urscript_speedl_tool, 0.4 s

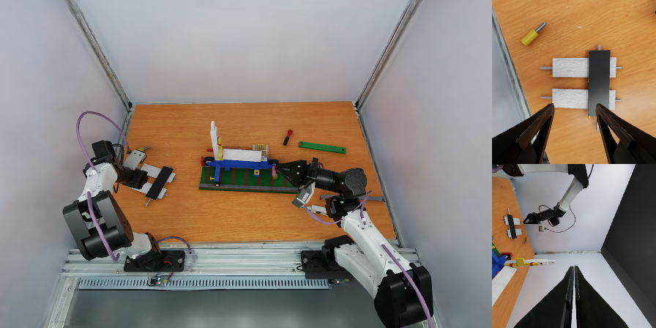R 95 607 356, -97 -19 17, 17 -98 -11, 0. L -410 853 461, 6 91 41, 94 9 -33, 59. Camera 944, 0 85 52, 100 0 0

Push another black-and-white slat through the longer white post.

speedl(in_tool([0.001, 0.000, -0.001, 0.01, 0.01, -0.03]), a=5) # right
rq_move(255) # right
speedl(in_tool([-0.013, 0.015, 0.016, -0.01, 0.01, -0.02]), a=5) # left
rq_move(91) # left
